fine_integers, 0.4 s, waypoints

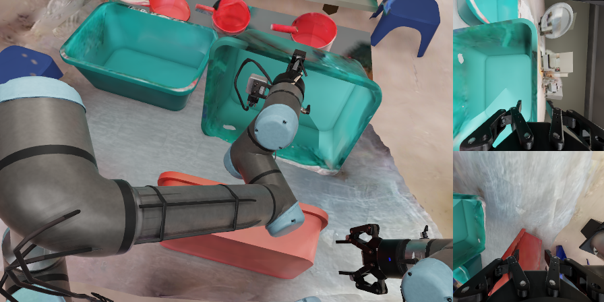R 286 -276 196, 14 48 -87, -92 -26 -29, 63. L 670 -67 370, 94 -9 -33, 32 -3 95, 62. Camera -6 1 956, 55 6 -84, 24 -97 9
28624,-27587,19585,-21566,15164,2275,6269,66992,-6689,37042,15049,13682,9783,6179

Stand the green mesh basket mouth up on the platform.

28622,-27590,19586,-21572,15183,2299,6213,73240,-7312,34753,15020,13629,9660,6252
